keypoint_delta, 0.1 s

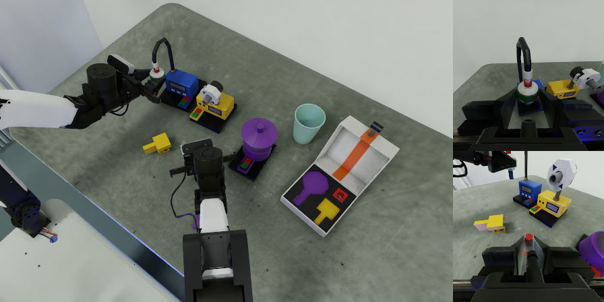R -75 762 439, -24 52 82, 96 1 27, 14. L -192 678 629, 58 31 75, 79 0 -61, 44. Camera 821, 0 87 50, 100 0 0

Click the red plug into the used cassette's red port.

R500500500514500504486500496 L500494501491492510512492494
